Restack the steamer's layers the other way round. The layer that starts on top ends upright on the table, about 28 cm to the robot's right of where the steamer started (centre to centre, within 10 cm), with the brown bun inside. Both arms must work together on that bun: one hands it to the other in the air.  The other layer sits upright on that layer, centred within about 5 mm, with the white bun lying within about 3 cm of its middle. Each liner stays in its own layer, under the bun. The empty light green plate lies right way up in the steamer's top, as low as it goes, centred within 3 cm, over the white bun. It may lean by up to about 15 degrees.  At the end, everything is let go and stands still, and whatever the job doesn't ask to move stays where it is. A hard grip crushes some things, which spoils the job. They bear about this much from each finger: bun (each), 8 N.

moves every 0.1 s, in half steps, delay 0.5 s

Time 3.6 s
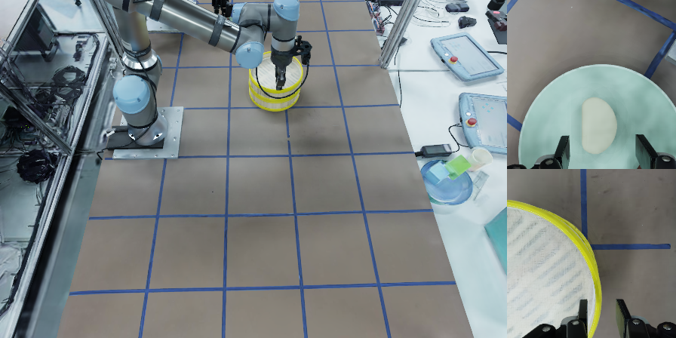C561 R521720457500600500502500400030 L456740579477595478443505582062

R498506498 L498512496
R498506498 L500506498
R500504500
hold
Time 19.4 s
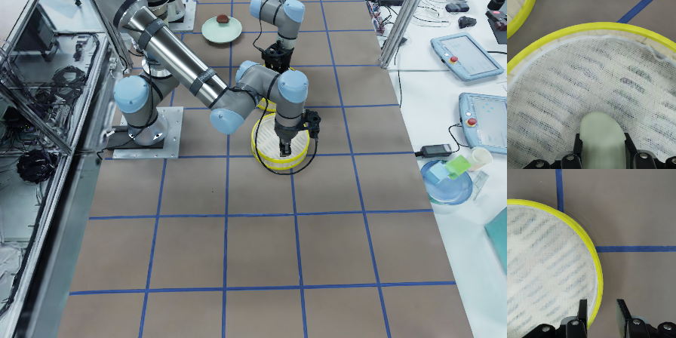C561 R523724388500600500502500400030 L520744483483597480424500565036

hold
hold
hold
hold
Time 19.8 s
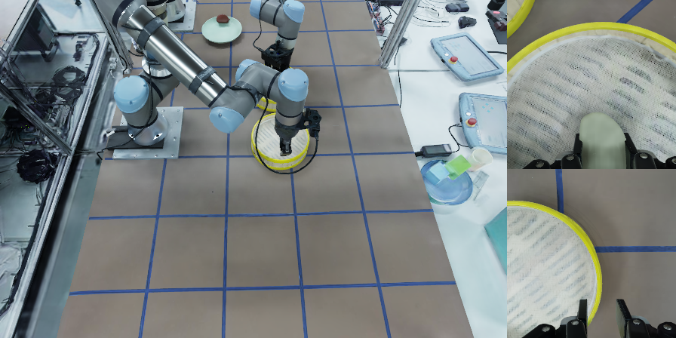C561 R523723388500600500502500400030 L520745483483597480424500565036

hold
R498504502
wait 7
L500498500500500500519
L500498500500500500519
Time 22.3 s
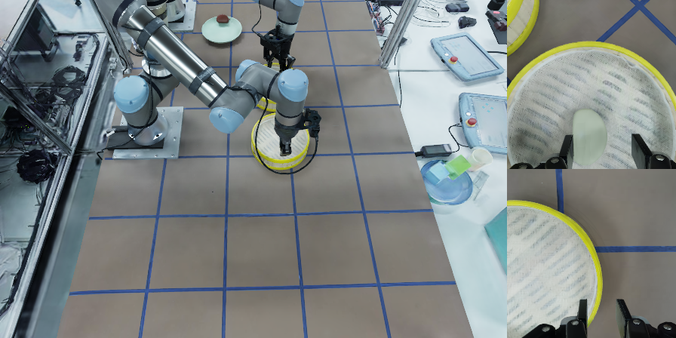C561 R523723388500600500502500400030 L517727489481597484427497568055

L389510712530548514500
L389512712530548514500
L389512712530548516500
L389512712530548516500
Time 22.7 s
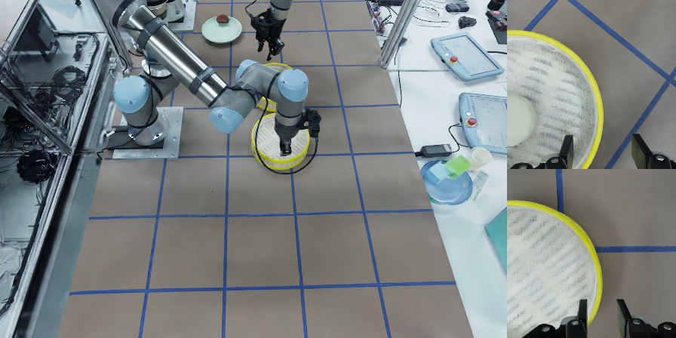C561 R523723388500600500502500400030 L506724512475597499441486579055

L389512712530548516500
L391514712530550516500
L395518704528548516500
L401524696528546514500
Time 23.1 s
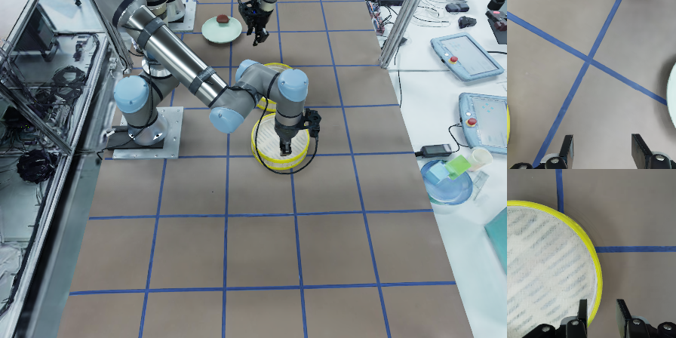C561 R523723388500600500502500400030 L493725537471594516459472587055

L413528670524540512500
L425532648520534510500
L442530610516526508500
L456526582512518506500
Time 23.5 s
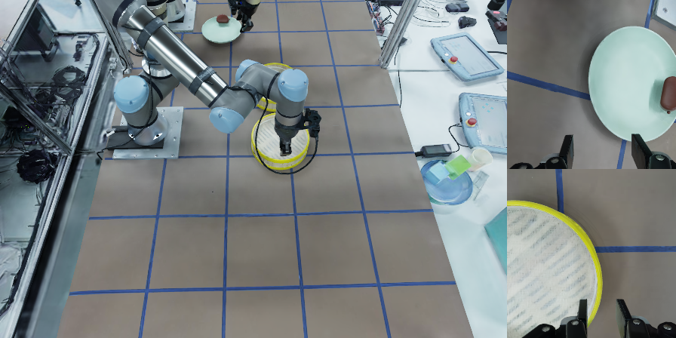C561 R523723388500600500502500400030 L480727563471589534479459589055

L470518552508512504500
L482512530504506502500
L490508516
L494504508
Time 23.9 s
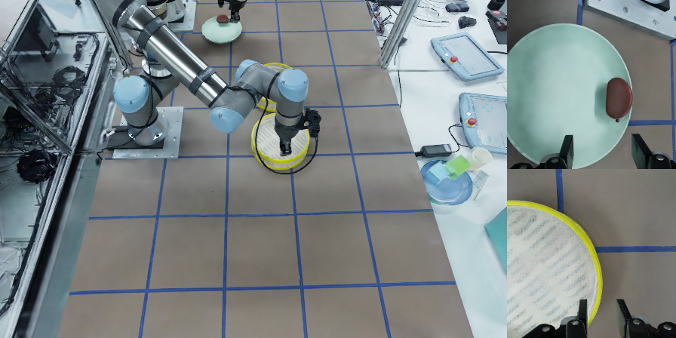C561 R523723388500600500502500400030 L471730581473585546494451587055

L498504504
hold
hold
hold
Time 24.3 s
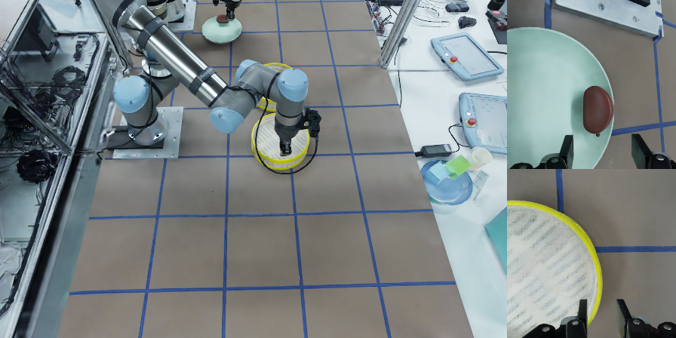C561 R523723388500600500502500400030 L467732589474582551500447585055

L496512506
L494522512
L486546526500500502500
L480566538
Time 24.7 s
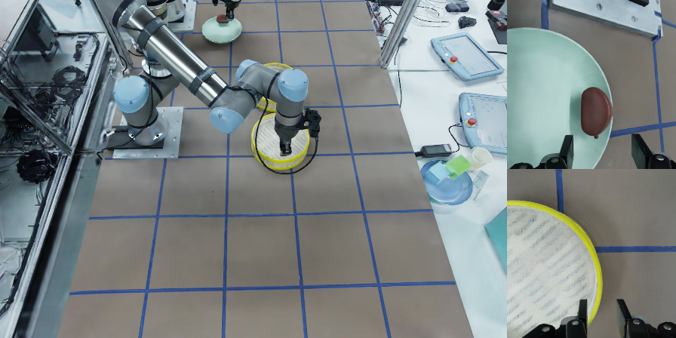C561 R523723388500600500502500400030 L466732589474582551500447585055

L478576544500502504500
L478578546
L482566538
L486552530
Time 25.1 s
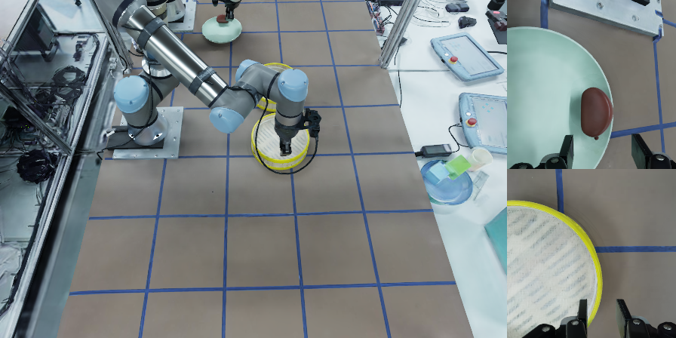C561 R523723388500600500502500400030 L466733590474582551500447585055

L490534520
L494520512
L496510506
L498506504
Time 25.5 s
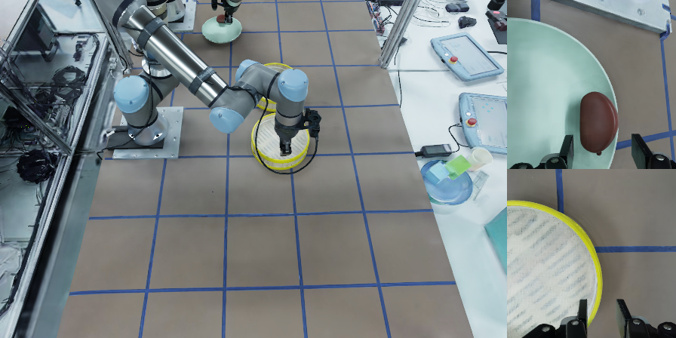C561 R523723388500600500502500400030 L463743596474582551501447585055

hold
hold
hold
hold
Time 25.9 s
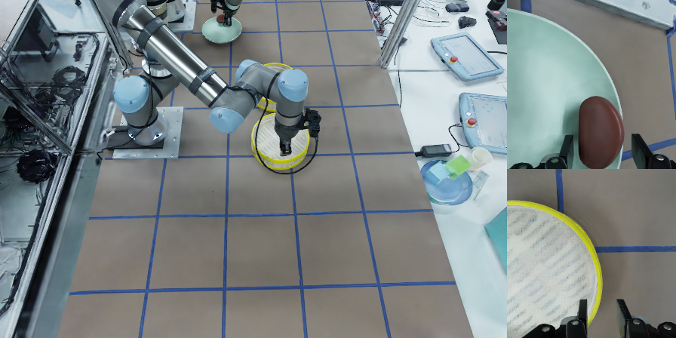C561 R523723388500600500502500400030 L462747598473582551502447585055

hold
R500500500500500500528 L500498498500500500481
R500500500500500500528 L500498498500500500481
R500500500500500500528 L500498498500500500481
